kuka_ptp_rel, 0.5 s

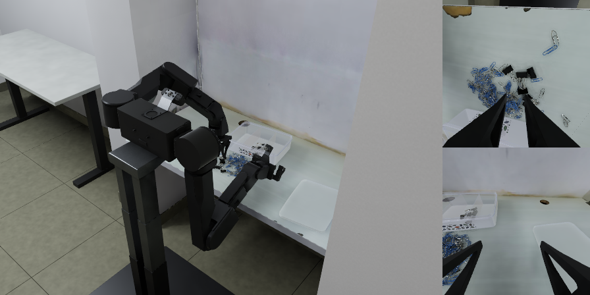R joints 1 5 -2 -113 -5 0 43, 443 -231 120, 93 0 -36, 0 -100 1, 99. L joints 87 -17 -117 88 -19 -50 22, 417 45 66, -9 -21 -97, -11 97 -20, 31. Camera -818 -1002 1214, 63 53 -56, 65 -76 0

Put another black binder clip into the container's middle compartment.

R: GRIP(99.3)
L: PTP_REL {A1 -3.38, A2 -0.12, A3 2.40, A4 -0.71, A5 -3.02, A6 -1.39, A7 -0.13}
L: GRIP(31.1)
